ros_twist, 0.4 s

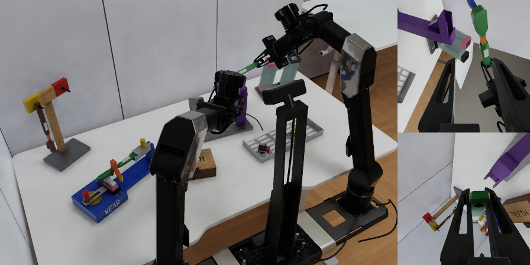R 404 -200 256, 57 42 -71, -72 -16 -67, 16. L 327 -30 244, 79 -51 -34, 37 -5 93, 38. Camera -504 504 922, 68 -36 -65, -48 -88 -1

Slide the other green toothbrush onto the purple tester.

right_twist: {linear: {x: -0.049, y: 0.072, z: -0.034}, angular: {x: 0.24, y: 0.39, z: -0.14}}
right_gripper: {position: 0.000}
left_twist: {linear: {x: 0.001, y: -0.001, z: -0.002}, angular: {x: 0.00, y: 0.00, z: 0.00}}
left_gripper: {position: 0.039}
